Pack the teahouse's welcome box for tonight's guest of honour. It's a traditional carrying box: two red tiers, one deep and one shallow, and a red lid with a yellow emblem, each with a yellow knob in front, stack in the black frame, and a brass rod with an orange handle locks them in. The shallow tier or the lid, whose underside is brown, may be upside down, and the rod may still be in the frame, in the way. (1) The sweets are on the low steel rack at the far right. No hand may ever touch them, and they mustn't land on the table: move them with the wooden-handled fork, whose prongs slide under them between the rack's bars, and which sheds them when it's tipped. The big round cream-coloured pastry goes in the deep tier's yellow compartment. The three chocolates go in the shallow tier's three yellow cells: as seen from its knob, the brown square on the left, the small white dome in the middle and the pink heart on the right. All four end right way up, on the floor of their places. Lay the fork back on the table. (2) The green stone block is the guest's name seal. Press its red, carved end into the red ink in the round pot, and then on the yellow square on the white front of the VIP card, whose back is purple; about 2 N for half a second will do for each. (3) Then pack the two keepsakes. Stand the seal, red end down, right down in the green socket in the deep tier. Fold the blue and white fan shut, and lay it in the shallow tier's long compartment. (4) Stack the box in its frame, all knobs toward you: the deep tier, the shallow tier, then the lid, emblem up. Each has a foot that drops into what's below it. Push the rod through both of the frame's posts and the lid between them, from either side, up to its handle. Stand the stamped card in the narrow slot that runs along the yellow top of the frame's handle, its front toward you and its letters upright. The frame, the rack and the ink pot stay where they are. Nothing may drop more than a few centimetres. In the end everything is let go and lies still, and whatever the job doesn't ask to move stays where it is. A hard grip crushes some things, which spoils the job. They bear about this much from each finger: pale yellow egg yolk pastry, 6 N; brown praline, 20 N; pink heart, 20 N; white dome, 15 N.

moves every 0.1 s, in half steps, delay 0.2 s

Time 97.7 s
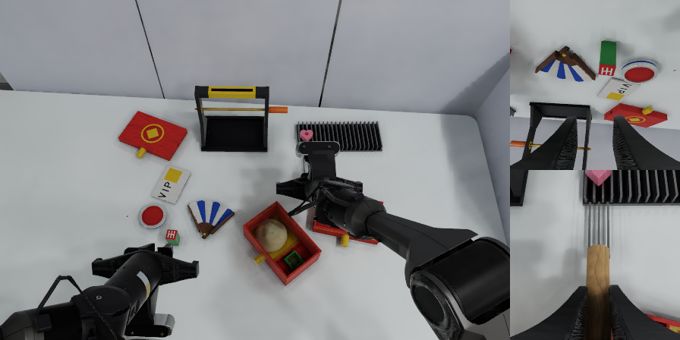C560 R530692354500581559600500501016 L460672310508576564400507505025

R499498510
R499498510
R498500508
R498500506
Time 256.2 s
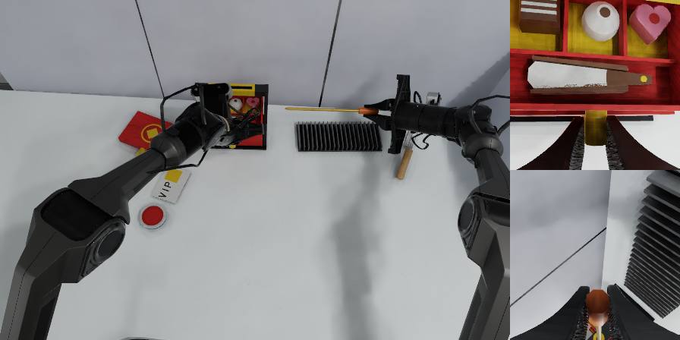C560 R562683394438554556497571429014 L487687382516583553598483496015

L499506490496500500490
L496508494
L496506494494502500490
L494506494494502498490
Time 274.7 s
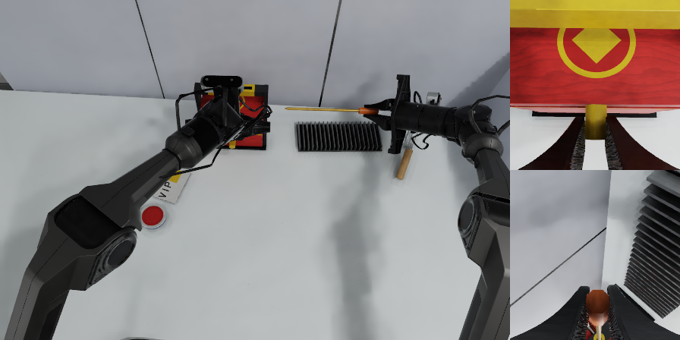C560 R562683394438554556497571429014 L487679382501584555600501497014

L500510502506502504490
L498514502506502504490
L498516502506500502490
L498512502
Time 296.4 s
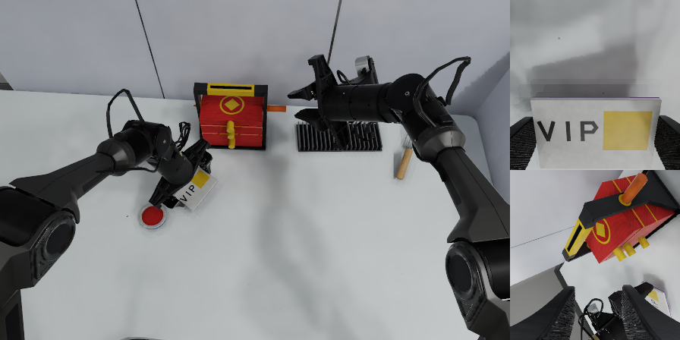C560 R517648371436561547535578448033 L471697354525595517565471570083

L575454512541534484490
L571452516543530488490
L567450518546530490490
L561448523548526493490
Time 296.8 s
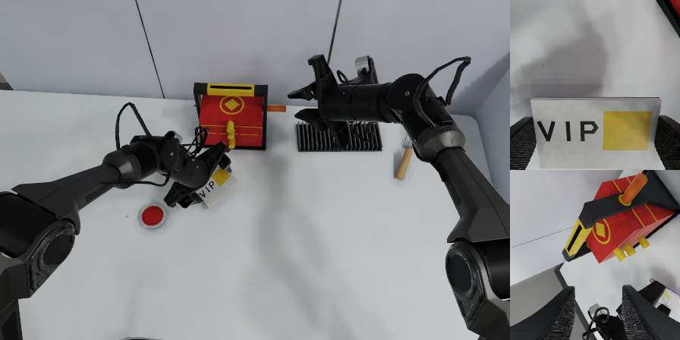C560 R517648371436561547535578448033 L481694356536588530573453550083

L557446523550524495490
L552442527550522499490
L548440528552520501490
L544438528552518503490
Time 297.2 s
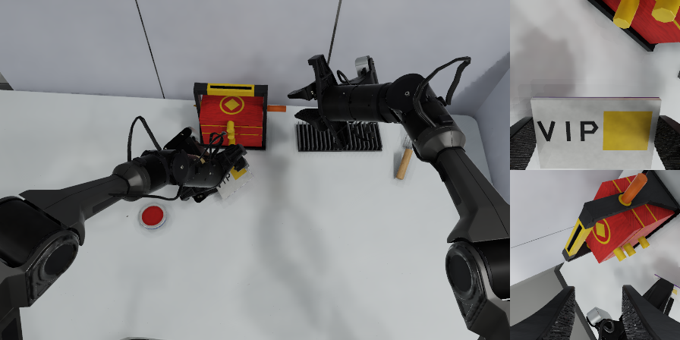C560 R517648371436561547535578448033 L488691359541580544577444530083

L542438528552516503490
L540434530552514505490
L538430530554512505490
L534428528554510507490
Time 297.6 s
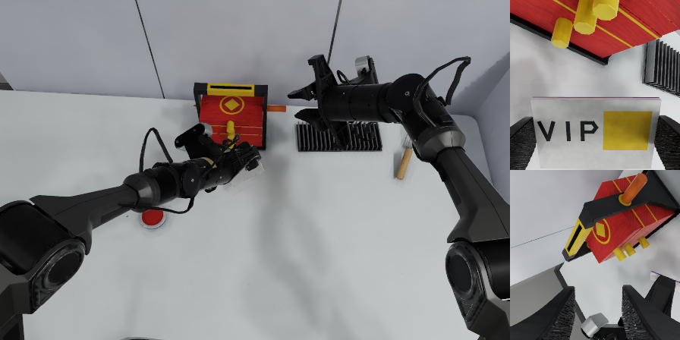C560 R517648371436561547535578448033 L495684365543565562581441506083

L531428526553508509490
L525428527553504511490
L519430527551502513490
L511430527549498515490
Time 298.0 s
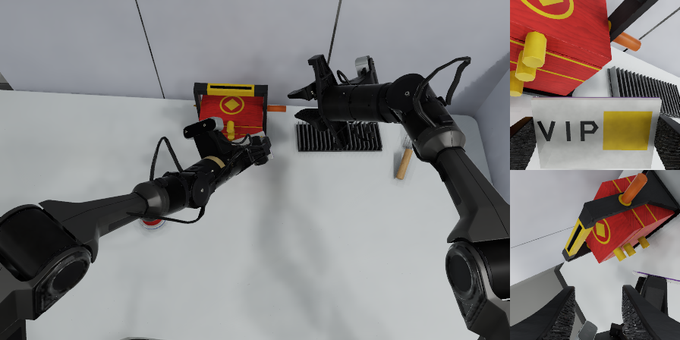C560 R517648371436561547535578448033 L498676369543550575583446488083

L505428528549494517490
L497426528547488518490
L491422528547486520490
L483422527545482520490
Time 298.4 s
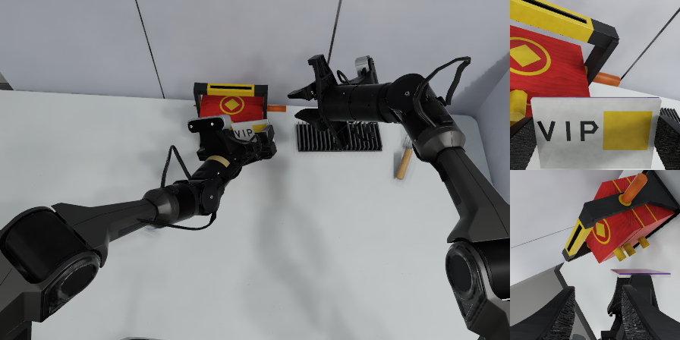C560 R517648371436561547535578448033 L498668375535532588590462478083

L479422527543480522490
L473422527539476522490
L469420526537474522490
L468424534533474518490
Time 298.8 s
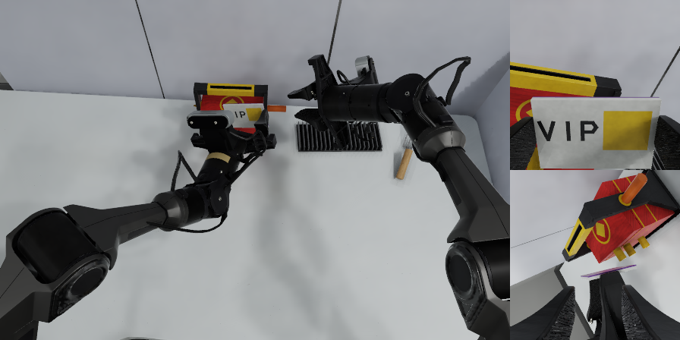C560 R517648371436561547535578448033 L494660379523517596595477481083

L466428540529474514490
L476442547521480509490
L483452549516486505490
L488464541510492503490
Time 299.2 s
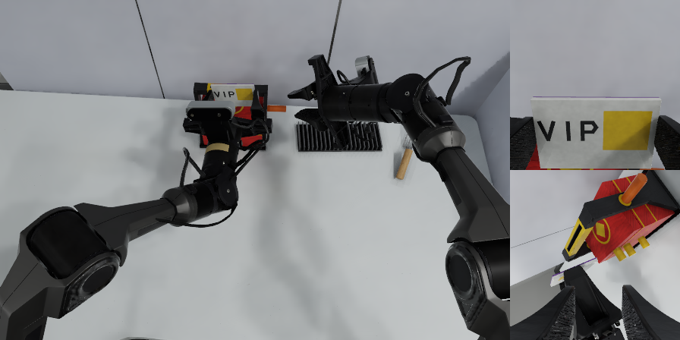C560 R517648371436561547535578448033 L489652385509504600599489492083

L494474534508496502490
L502480530
L505484526
L507484520
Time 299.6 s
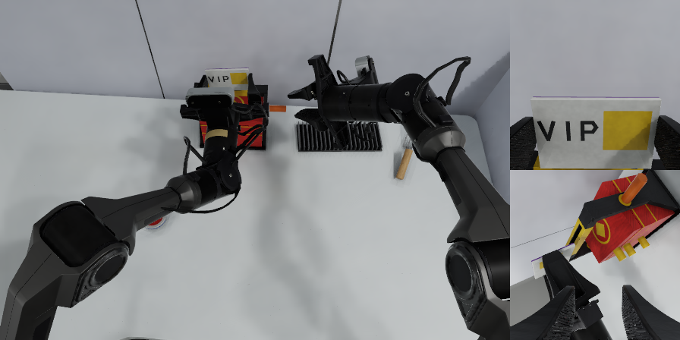C560 R517648371436561547535578448033 L487651392504500600600491496083

L509486516
L509488514
L509490512
L508492508
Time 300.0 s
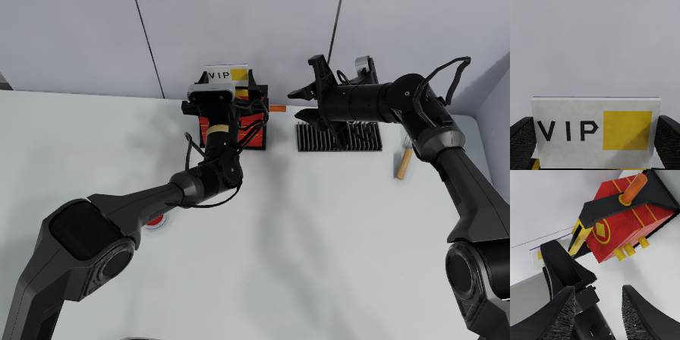C560 R517648371436561547535578448033 L487652395503500600600491497083

L510490503
L510486503
L510480501
L508478502
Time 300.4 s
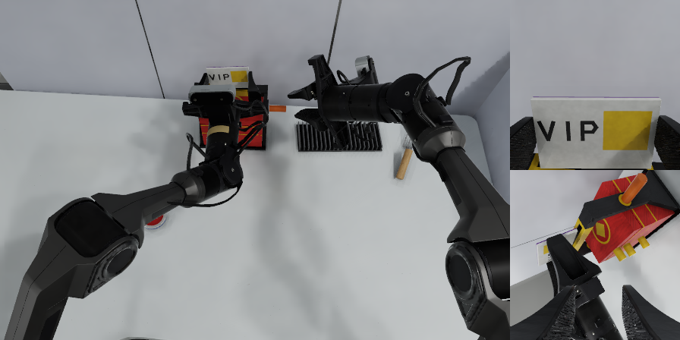C560 R517648371436561547535578448033 L487654395504501600600492496083

L508478502
L508478502
L508478502
L506482502
L504484500
L502488500
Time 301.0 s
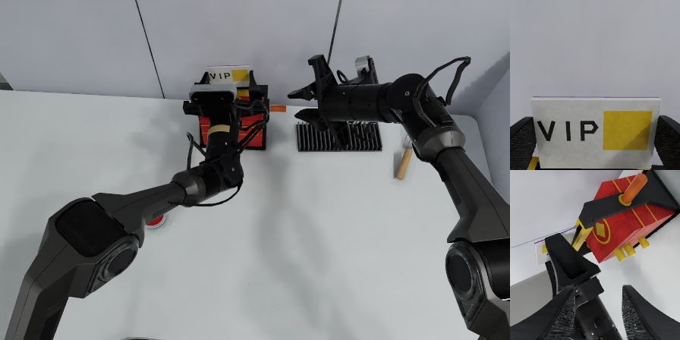C560 R517648371436561547535578448033 L487653395504500600600492496083

L502490500
L500490500
L500490500
L500494500
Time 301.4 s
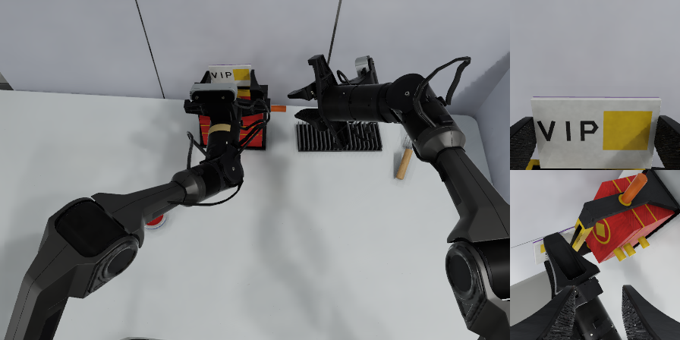C560 R517648371436561547535578448033 L488653395505499600599491495083

hold
hold
hold
L502504496498500498490
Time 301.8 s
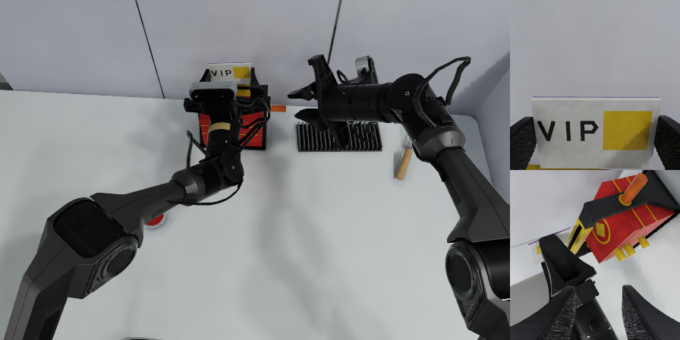C560 R517648371436561547535578448033 L488652395505499600599491495083

L504508492496500496490
L504512494
L502516496
L502520496
L502520496
L502522496
